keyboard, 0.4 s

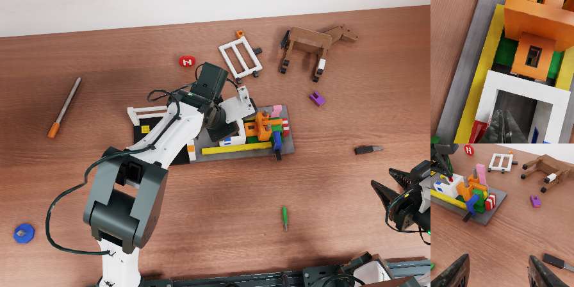R 352 693 169, -47 45 76, 85 -1 53, 43. L 50 837 349, 44 87 21, 38 3 -93, 0. Camera 910, 1 94 33, 100 -1 0

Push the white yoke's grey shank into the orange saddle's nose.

R> x1 L> a1 f10 w3 q2
